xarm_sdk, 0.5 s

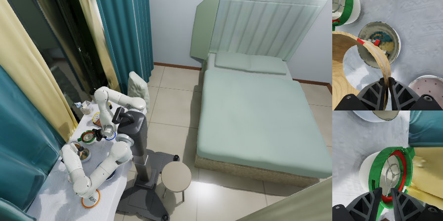R 419 -68 106, 77 0 -64, 64 -1 77, 16. L 448 182 166, 24 -19 -95, -74 59 -31, 3. Camera -374 658 1519, 10 -62 -78, -99 -16 0
right.set_servo_cartesian([418.9, -67.7, 105.6, 129.8, -0.4, 89.8])
right.set_gripper_position(160)
left.set_servo_cartesian([447.8, 181.6, 165.5, -161.9, 0.0, -128.4])
left.set_gripper_position(33)

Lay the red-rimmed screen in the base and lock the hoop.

right.set_servo_cartesian([398.9, -67.6, 128.3, 129.8, -0.4, 89.7])
left.set_servo_cartesian([447.8, 181.6, 165.7, -162.0, 0.0, -128.5])
left.set_gripper_position(0)
